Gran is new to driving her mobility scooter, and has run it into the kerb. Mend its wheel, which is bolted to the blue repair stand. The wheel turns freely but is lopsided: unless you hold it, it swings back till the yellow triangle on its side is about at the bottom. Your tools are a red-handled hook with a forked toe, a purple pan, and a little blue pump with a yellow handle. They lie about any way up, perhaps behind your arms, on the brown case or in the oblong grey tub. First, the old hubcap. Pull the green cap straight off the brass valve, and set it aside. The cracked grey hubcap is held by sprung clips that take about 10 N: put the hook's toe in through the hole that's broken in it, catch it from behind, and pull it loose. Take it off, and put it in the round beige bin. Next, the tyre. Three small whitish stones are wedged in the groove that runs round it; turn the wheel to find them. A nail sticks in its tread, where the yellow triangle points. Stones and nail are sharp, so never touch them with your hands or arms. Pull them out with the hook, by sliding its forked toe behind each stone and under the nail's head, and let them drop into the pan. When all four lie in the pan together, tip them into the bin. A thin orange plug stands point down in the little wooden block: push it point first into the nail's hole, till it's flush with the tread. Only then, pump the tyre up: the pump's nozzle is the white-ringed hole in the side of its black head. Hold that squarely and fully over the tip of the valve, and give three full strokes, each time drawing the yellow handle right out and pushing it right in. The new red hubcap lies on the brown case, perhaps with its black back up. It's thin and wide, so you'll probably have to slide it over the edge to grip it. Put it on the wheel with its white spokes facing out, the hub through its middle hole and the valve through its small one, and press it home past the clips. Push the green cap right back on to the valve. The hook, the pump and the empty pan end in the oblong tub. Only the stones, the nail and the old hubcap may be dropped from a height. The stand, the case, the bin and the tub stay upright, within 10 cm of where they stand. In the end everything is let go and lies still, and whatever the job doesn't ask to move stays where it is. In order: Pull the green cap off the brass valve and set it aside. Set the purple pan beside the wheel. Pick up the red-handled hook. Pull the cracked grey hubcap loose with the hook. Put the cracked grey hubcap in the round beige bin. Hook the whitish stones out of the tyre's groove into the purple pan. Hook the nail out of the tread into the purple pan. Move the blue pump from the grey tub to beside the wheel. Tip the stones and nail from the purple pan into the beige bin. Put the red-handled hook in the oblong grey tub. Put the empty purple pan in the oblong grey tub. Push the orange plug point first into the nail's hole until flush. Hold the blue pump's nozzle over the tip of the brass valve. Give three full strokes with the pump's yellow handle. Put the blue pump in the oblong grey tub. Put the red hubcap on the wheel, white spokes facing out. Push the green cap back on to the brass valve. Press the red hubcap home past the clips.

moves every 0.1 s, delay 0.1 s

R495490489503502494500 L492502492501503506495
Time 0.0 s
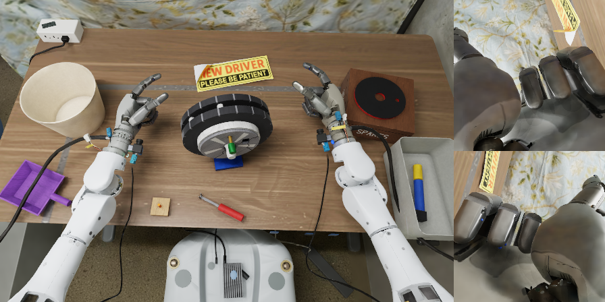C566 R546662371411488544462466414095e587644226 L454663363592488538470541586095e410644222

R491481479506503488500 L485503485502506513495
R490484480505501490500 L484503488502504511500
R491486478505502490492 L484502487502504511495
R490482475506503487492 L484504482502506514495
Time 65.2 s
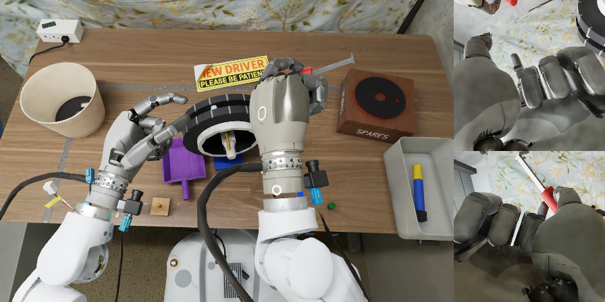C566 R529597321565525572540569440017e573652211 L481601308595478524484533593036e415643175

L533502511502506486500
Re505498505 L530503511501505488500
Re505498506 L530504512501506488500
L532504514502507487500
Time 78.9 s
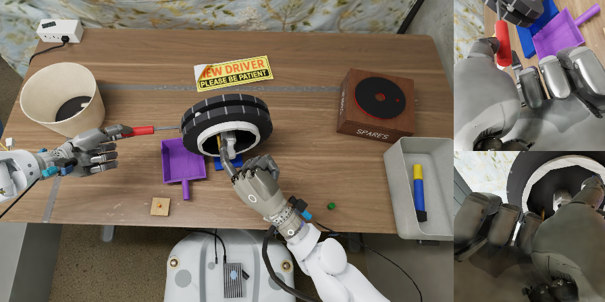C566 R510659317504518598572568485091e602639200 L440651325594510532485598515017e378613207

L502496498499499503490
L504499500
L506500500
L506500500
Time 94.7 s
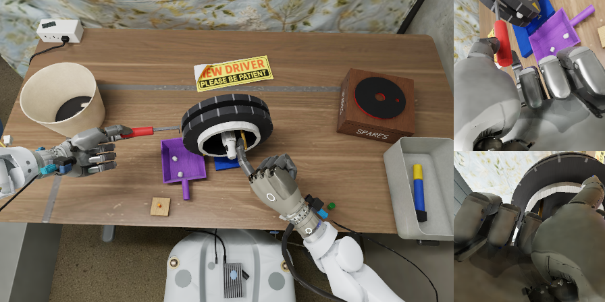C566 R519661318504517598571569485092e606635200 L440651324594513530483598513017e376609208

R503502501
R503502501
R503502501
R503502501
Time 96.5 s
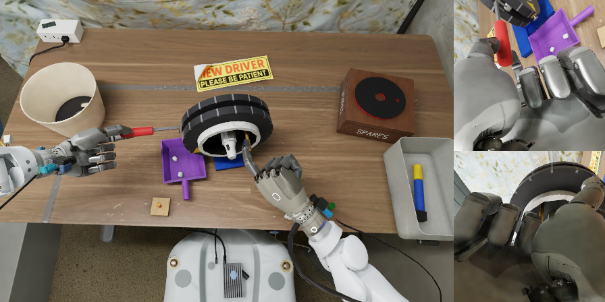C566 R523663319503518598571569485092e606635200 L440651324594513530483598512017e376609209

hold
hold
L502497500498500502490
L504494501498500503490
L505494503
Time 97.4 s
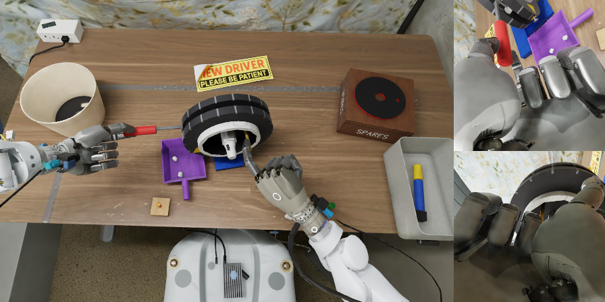C566 R523663319503518598571569485092e606635200 L443650325594516530480597510017e375607211

L502499500
hold
hold
L506500501
L512501502
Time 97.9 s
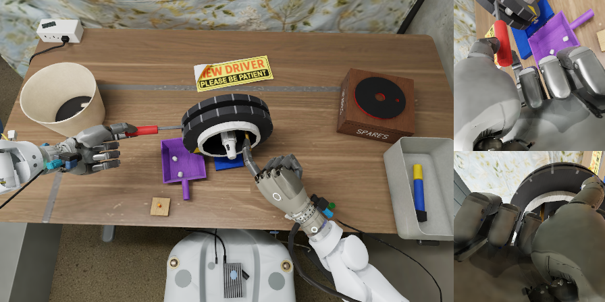C566 R523663319503518598571569485092e606635200 L444650325594517530480597510017e375607212

L512505501
L509507501499500500490
L504510501
L501511500
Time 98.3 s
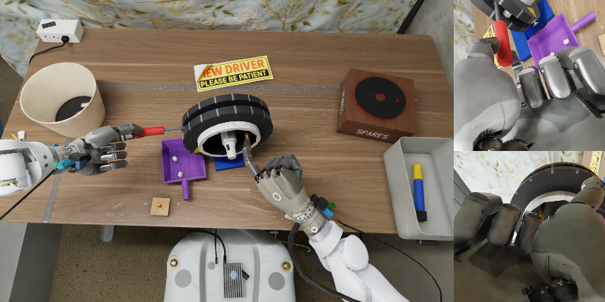C566 R523663319503518598571569485092e606635200 L447653326594517530479597509017e376608213

L496507499
L493503498
L491500499
L490500499
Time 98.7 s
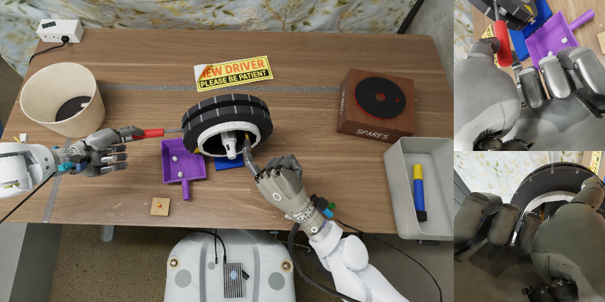C566 R523663319503518598571569485092e606635200 L446654325594516529481598509017e376608212

L486499499
L486499498
L490500499
L495493499
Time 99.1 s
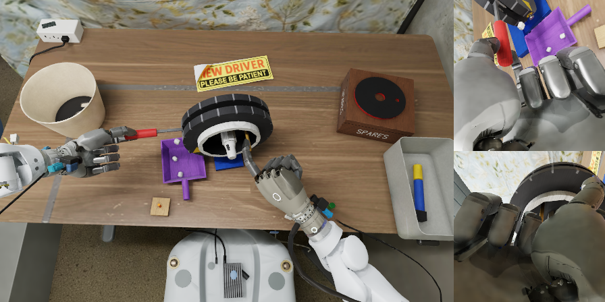C566 R523663319503518598571569485092e606635200 L441654325594517530480597509017e375607211

L498485499e499498500
L498489501e500500500
L500494502
hold
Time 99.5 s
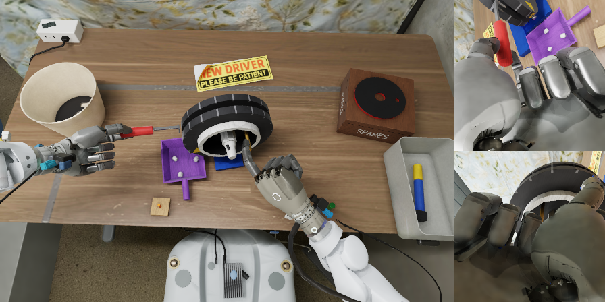C566 R523663319503518598571569485092e606635200 L440650324594517530479597509017e375607211

hold
hold
hold
hold
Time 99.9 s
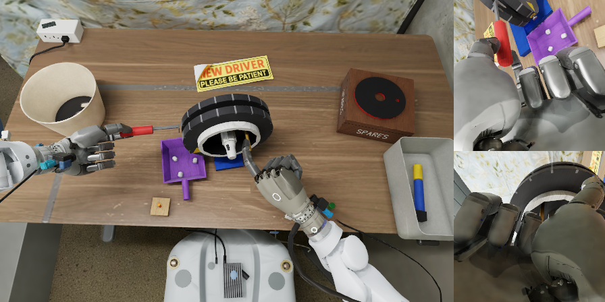C566 R523663319503518598571569485092e606635200 L440650324594517530480597509017e375607210

hold
R504505501 L494501492501501499490
R507510501 L490501485501501498490
R509512502 L489503484500500498490
R508513502 L494502490
R506512502 L498502496
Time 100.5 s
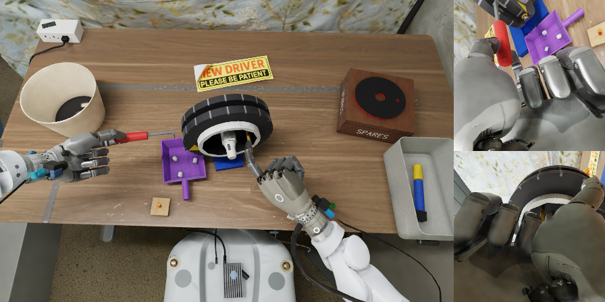C566 R525666319503517598571569486092e606635200 L437650320594515529481598511017e376609206

R504508501
R503508501 L503502500e498494500
R503509501 L506502501e498494502
R503509501 L507503500
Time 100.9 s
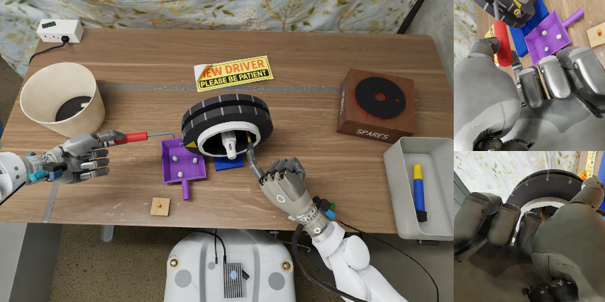C566 R526669319503517599571569486092e605636200 L438650320594514529482598511017e375608205

R502507501 L507504500
R502504501 L507502501
R501503501 L507502501
R501502500 L504501501
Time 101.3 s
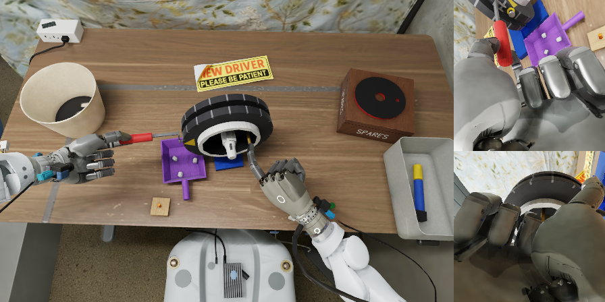C566 R526670319503517598571569486092e604637200 L441651320595515529482598510017e375608206

R501502500
R501502500
hold
hold
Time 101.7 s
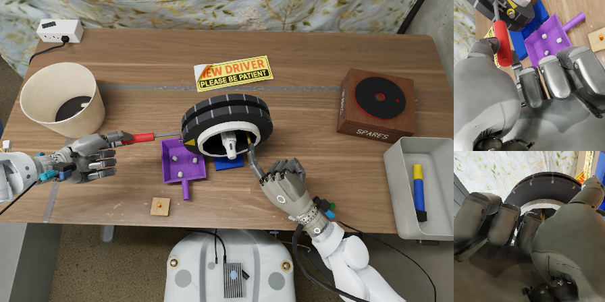C566 R526670319503518598571569485092e604637200 L441651320595515529482598510017e375608206

hold
hold
hold
L499506500500501497490
L498511500501501495490
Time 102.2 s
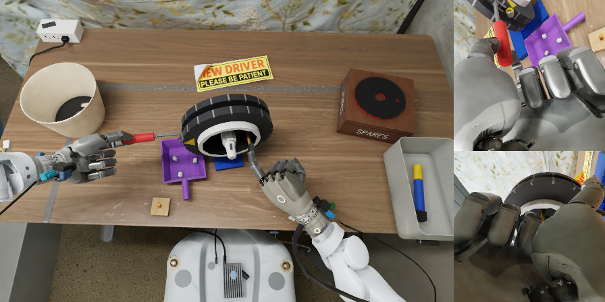C566 R527670319503518598571569485092e604637200 L441652321595513528483598511017e376609206

L498510499500500496490
L500508498
L499509499500500498490
L499508499
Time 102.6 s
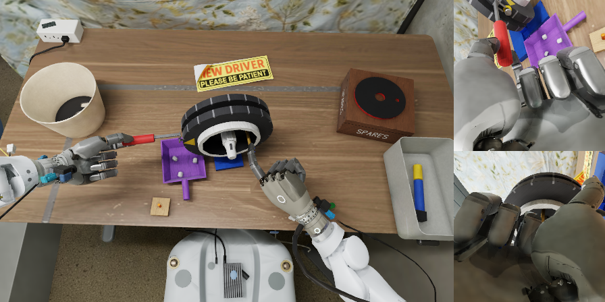C566 R527670319503518598571569485092e604637200 L441655321595509528487598512017e377611205

L500507498
L500507499
L500506499
L500507499
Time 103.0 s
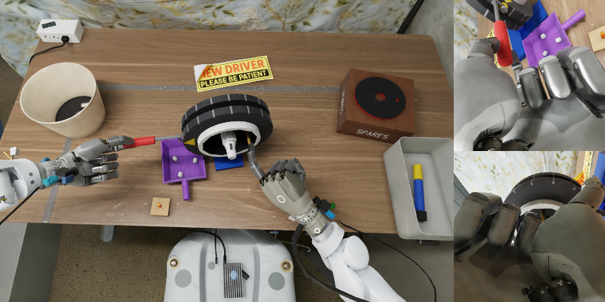C566 R527670319503518598571569485092e604637200 L441657320596509528487598512017e377613204

L500508500
L500507499
L500503499
hold
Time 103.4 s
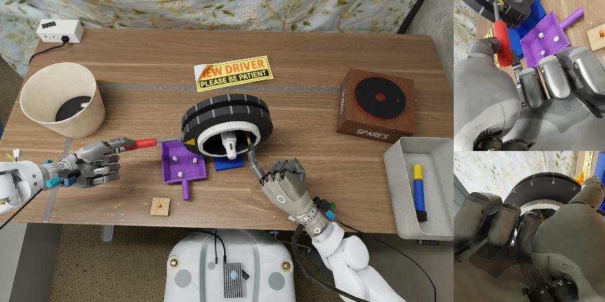C566 R527670319503518598571569485092e604637200 L441659320596509528487598512017e377613204

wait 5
L496500500
L493499499
L492498498500500501490
L490498499
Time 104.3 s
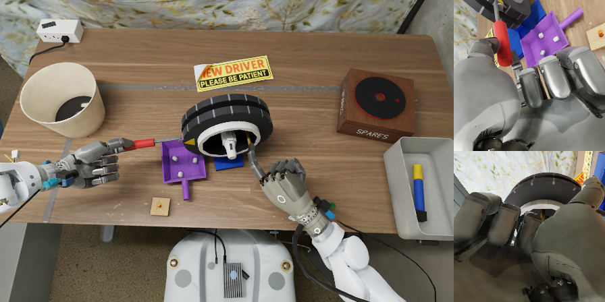C566 R527670319503518598571569485092e604637200 L439659320596508528488599512017e377613204

L491498499
L491498499500500502490
L493499499
L494499499
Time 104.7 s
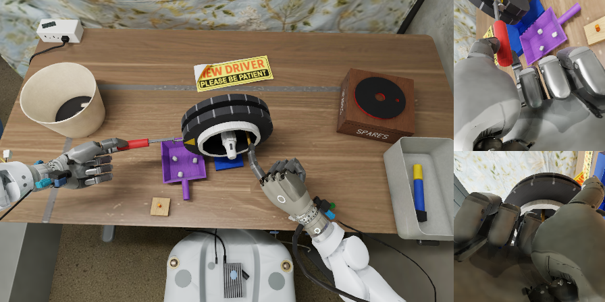C566 R527670319503518598571569485092e604637200 L436658320595510529486598512017e377612203

L494498498
L495498498
L498499499e497493499
Le497493500
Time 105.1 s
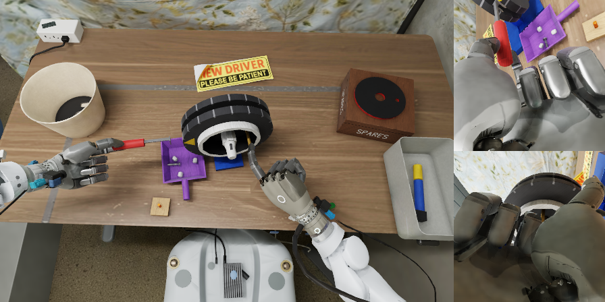C566 R527670319503518598571569485092e604637200 L434657319595510529486598512017e376611202

hold
hold
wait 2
R502500486 L491502489503501503490
R505499471 L481504478506502506490
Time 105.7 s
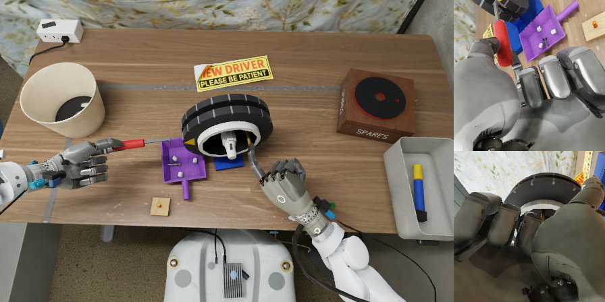C566 R527670318504518598571569485092e605636199 L433658318595512528483598514017e376610199

R503500473 L483503479504501504490
R510496476498504504500 L491504474506501504490
R518490475498508507500 L494506469511503507490
R516490476498507507500 L498506469509502506490
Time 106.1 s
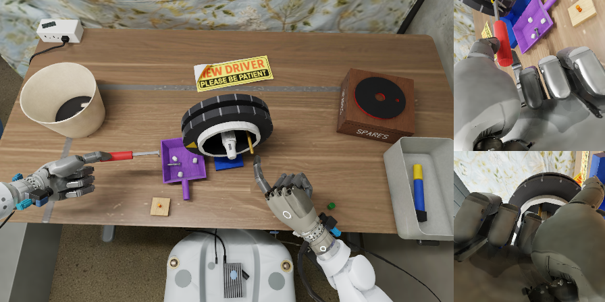C566 R532669308508520598567572480092e607633192 L427659309595518527475593527017e379612187

R519490479498508508493 L503506472508502506490
R525486480498511510493 L506506473511503508490
R519488484498509508500 L507506477508503505490
R520489484498509508500 L513507479508503504490
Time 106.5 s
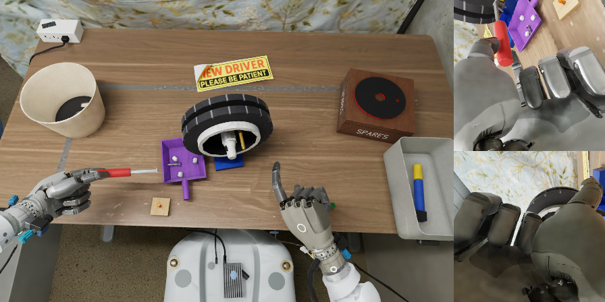C566 R540666300518525595555578469088e608630184 L428661300594524526467586539017e384613171

R527487484498511509500 L514506483511503507490
R523489486499509508500 L517506483508503505490
R524490488499509508491 L521506485507503505490
R529488488499511509491e492495474 L523505488510503507490
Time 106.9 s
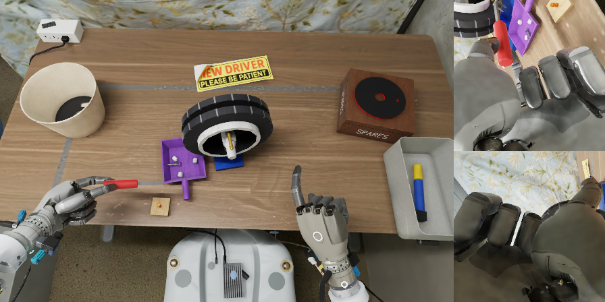C566 R550662295528531591541582460082e608627177 L432663295592530527460575553017e388611162

R526489489499510508500e489496472 L524505489509503505490
R529491490500510508495 L527506490508503505490
R534490491500511509495 L529505493509503507490
R530490492500510508500e489496477 L530503493508503506490
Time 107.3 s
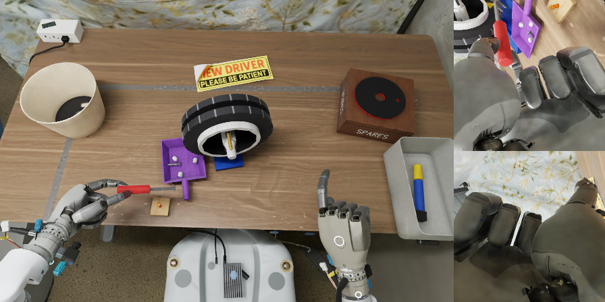C566 R563659291537536585524585453073e605626169 L441665293589537528454561565017e390611158

R529490494501510507495e484498473 L532504495508504506490
R536492494500512508495 L535504497509505508490
R533492495500511508500 L534502497508505507490
R532492497501511508495e483500481 L537501499507505507490
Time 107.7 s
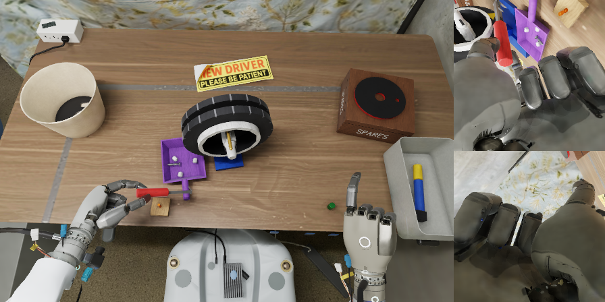C566 R573658289544541580509586450068e601625162 L451666292586543528451549573017e391612159

R534493498501511509495e477503478 L539501501508505508490
R534494497501511508500 L537500501508505507490
R533493499502511507496 L537501501507505508490
R533495501502511508495 L539501502506506509490
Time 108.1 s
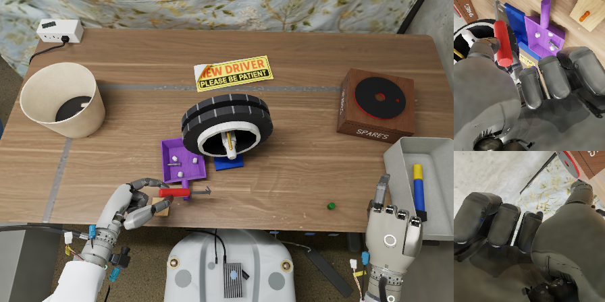C566 R586657289550547573492586450062e595625156 L464667292581551529450534580017e389616166

R530494502502510508500e480506490 L537499503506506508490
R530494503502510508500e476509490 L537498504506507509490
R535498501501512509500 L539499503506508510490
R530497502501511508500 L535497503505507508490e507521525
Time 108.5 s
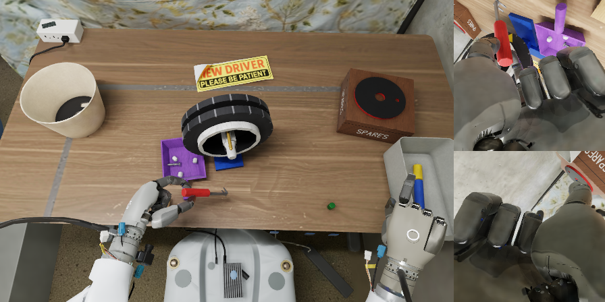C566 R600658289554555564472583453059e588628154 L480669293574562526454519587017e389624177

R528496505501511509491 L535497503504507509490e509522527
R531499506501512511491e481515506 L538498503504508512490
R524497505502509507500e481513503 L531495503503507508490
R525498505502510508500 L531494502502509508490
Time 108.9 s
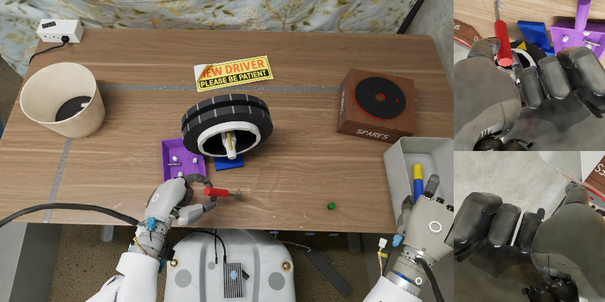C566 R610659291555562556455579457049e583633157 L492669294567571522461509592017e392632190

R530503506501513512500 L533497501503511513490
R531502508501515513495 L535503501502511512490
R528501510501514513495e478524525 L532510500501510510490
R525502511501514514500e474524527 L518521501501506506490
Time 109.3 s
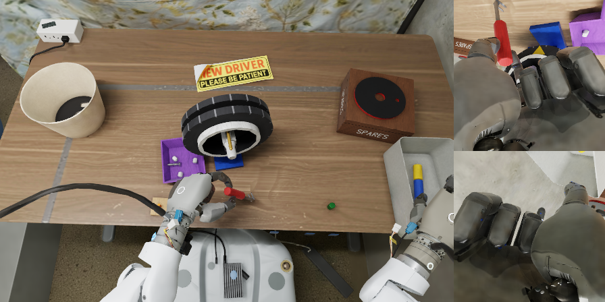C566 R621663293552573545435568466045e578640163 L503672294556582515473501596017e395636202

R525505509500514514500 L508526501
R522505510500514514500 L492527498
R519505510500514513500e476521541 L482523495
R516506511499514513500e470520544 L476522495
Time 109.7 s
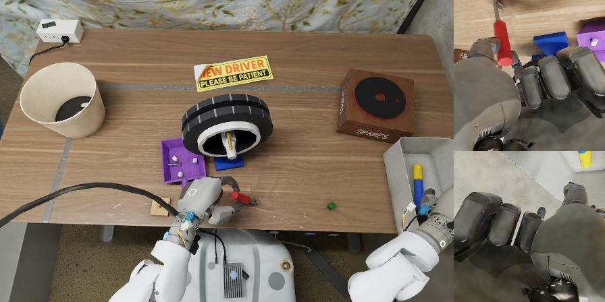C566 R629668296544584533417552478045e570648176 L503680294556582514475500597017e395636203

R515509509499514515500 L475527494
R513508510499514515500 L478529494
R511508510498514514500 L480530494
R509509511498514514500e476506554 L485528495
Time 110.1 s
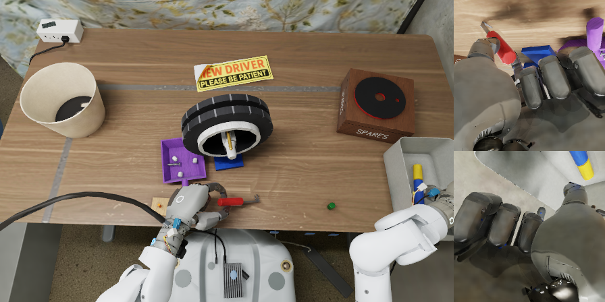C566 R633674298530593520405532492045e561653194 L495690292556582514475500597017e390632199

R507509511498513514500e477502554 L488526497
R505511509498513515500 L491524498
R505511509497513514500 L492524498
R504513509497513513500 L495515498500499500519
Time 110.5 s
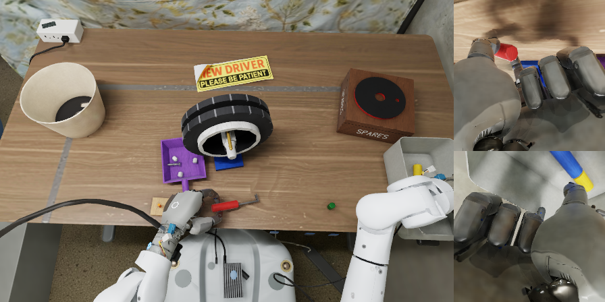C566 R635680300513599510401512508045e554654213 L491699291555582514475500597017e390631198

R503513509498511512500 L498507498500500500519
R502509507499508509500e488490535 L500502499500500500512
R503507505500505504500e488493521
R501509503
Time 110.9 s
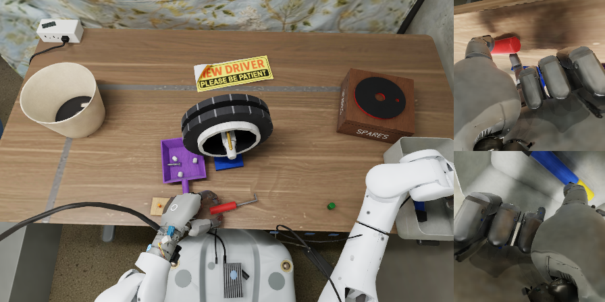C566 R635685303502600506402501519045e551651226 L491701291555582515475500597030e390632197

R501509501
R501506500
R501506500
R501506500
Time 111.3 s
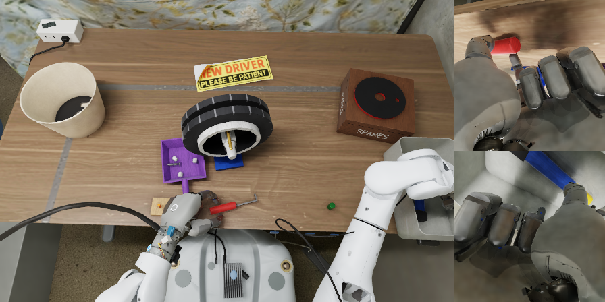C566 R635689304501600506402500519045e550651228 L491701291555582515475500597030e390632197

R501507499500501500500
R501504499
hold
R502499500
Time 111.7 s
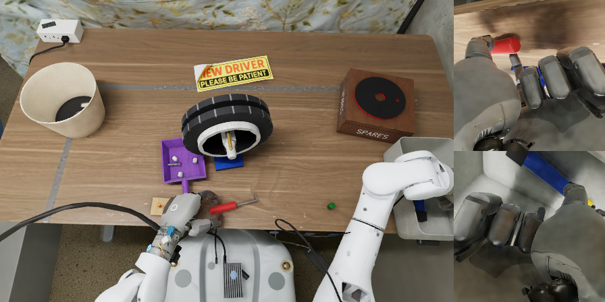C566 R635691303501600506402500520045e550651228 L491701291555582515474500597030e390632197

R502499500
R502498500
R502498500
R501498500
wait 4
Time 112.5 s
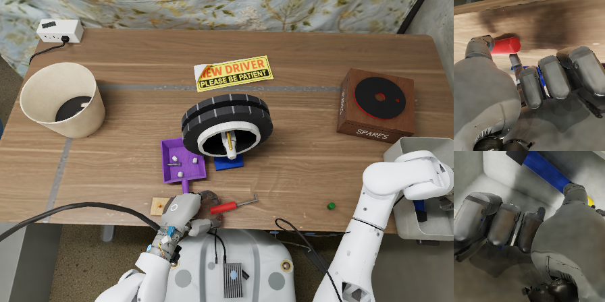C566 R635690303501600506402500520044e550651228 L491701291555582515474500597030e389631197

R498511500500501500500 L496485499
R496522500500502500500 L491471498
R494520500 L493475499
R495516501499500501495 L492476500502505502500
R497516502499500501495 L490472500502508505500
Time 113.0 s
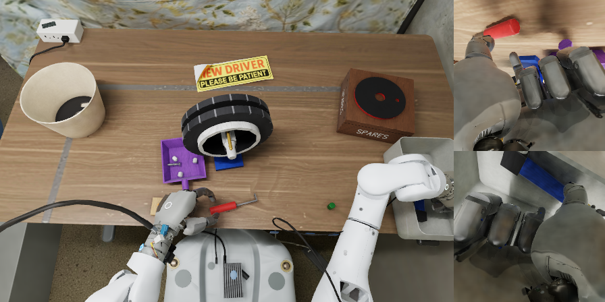C566 R635696303502600506403500522043e550650228 L488693290555583514475500597030e386626198

R497516501 L489473505506512508500
R499513501 L492481507507515508500
R500507501500500500462 L492488508507516509500
R499503500500500500462 L491490509507516510500
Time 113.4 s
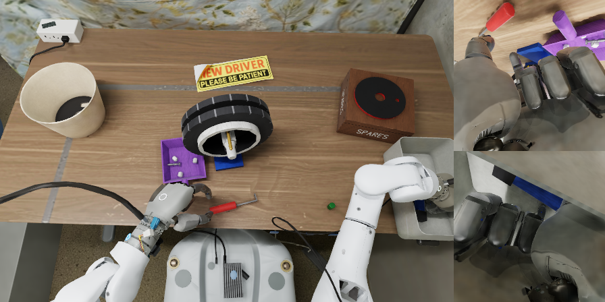C566 R634701304501600506403500522029e550650228 L485685290548587510493492599030e378615203

R499501500500500500485 L491491509507515510500
R499501501500500500485 L490491510508515510500e493481509
R499501501500500500485 L490492509507515510500e495484507
L490494508507515510500
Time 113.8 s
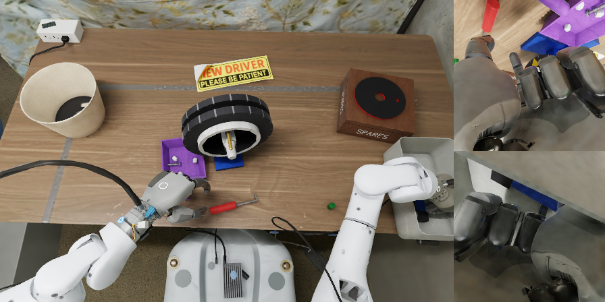C566 R635702304501600506403500523018e550650228 L482682293537593509520483596030e375606209

L491496508507515510500
L491496510507515509500
L491495511507515509500
L490496511507515510500
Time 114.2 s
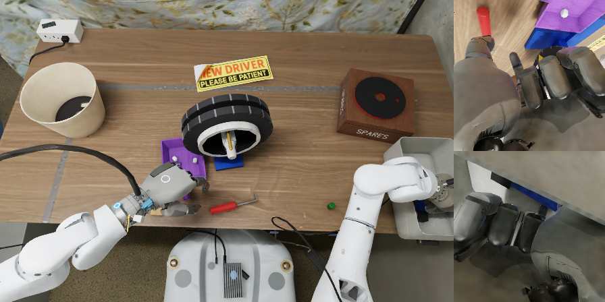C566 R634702304501600506403500523018e550650229 L479681294527596510544479587030e374603212

L491497511507515510500e502506504
L491497511507515509500e504511503
L492498510507514508500
L492500510507515509500
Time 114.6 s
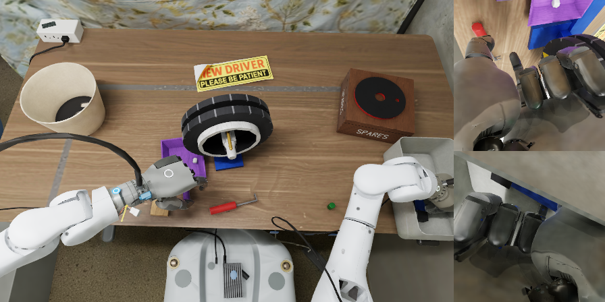C566 R634702304501600506403500523018e550650229 L476682296516598514565479573030e375604215

L493499511507515509505
L493499511507515509505
L493501510507515509500e509515513
L494502510507515509500e510516514
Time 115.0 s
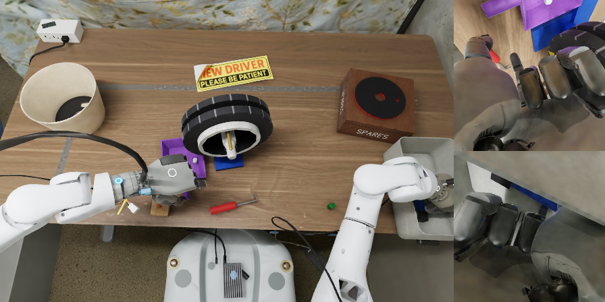C566 R634702304501600506403500523018e550650229 L473684298506598521583484554034e377608220

L495502511507514508500
L494502511507515508500
L495503509506514508500
L496503508505512507500
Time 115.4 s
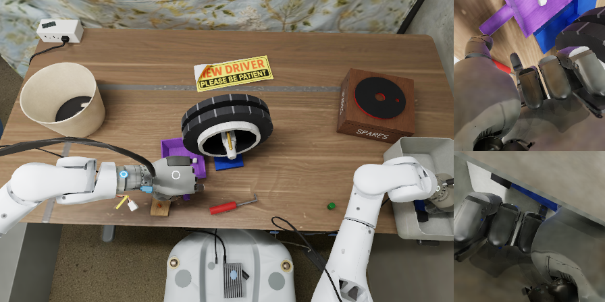C566 R634702304501600506403500523018e550650229 L470686300499596528593490537034e380612225

L498502506504510505500
L498502505504508504500
L498502505504508504500
L498503504503508505500
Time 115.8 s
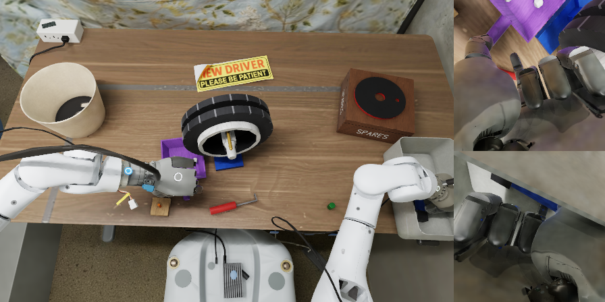C566 R634702304501600506403500523018e550650229 L468689302496594535598497521034e382613231

L498503504503507504500
L500500503502504502500
hold
hold
